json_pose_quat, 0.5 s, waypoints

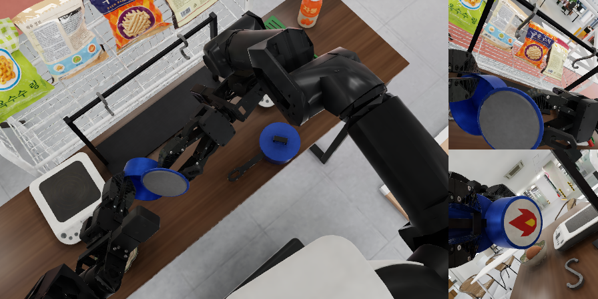R 417 -13 194, -13 98 -13, -61 -18 -77, 32. L 476 52 193, 63 -56 -53, -75 -29 -59, 3. Camera 174 47 1040, 24 -21 -95, -66 -75 0
{"right": {"position": [0.417, -0.013, 0.194], "rotation": [0.606, -0.725, 0.202, 0.259], "gripper": 0.032}, "left": {"position": [0.476, 0.052, 0.193], "rotation": [0.011, -0.642, 0.595, -0.483], "gripper": 0.003}}

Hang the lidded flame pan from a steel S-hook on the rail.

{"right": {"position": [0.420, -0.009, 0.192], "rotation": [0.606, -0.724, 0.203, 0.259], "gripper": 0.050}, "left": {"rotation": [0.012, -0.642, 0.594, -0.484], "gripper": 0.000}}
